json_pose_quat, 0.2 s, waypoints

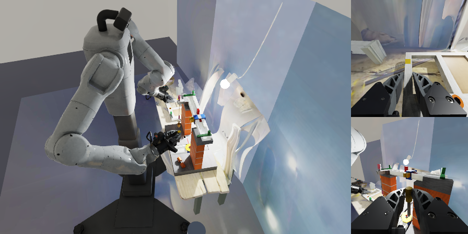R 280 -163 253, 71 70 -3, 70 -71 -1, 16. L 245 368 32, 74 21 -64, 27 -96 0, 18. Camera 272 -894 1058, -1 73 -69, 100 1 0
{"right": {"position": [0.280, -0.163, 0.253], "rotation": [0.267, -0.666, -0.272, -0.641], "gripper": 0.016}, "left": {"position": [0.245, 0.368, 0.032], "rotation": [0.058, -0.897, -0.124, -0.421], "gripper": 0.018}}

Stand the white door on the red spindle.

{"right": {"gripper": 0.000}, "left": {"position": [0.246, 0.367, 0.054], "rotation": [0.059, -0.897, -0.125, -0.421], "gripper": 0.000}}
